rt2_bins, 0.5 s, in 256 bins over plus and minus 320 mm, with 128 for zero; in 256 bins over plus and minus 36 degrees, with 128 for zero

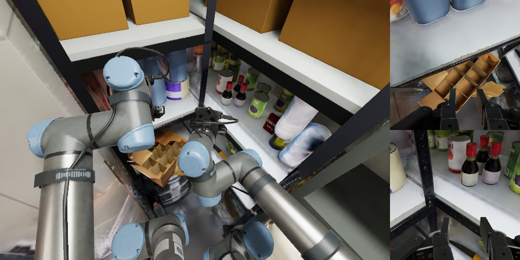R 385 -72 509, 86 -27 -44, -30 -96 0, 38. L 372 172 531, 44 6 -90, 13 -99 0, 26. Camera -70 18 998, 64 -4 -77, -2 -100 3

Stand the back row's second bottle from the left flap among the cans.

1 128 128 128 128 128 128 143 128 128 128 128 128 128 178
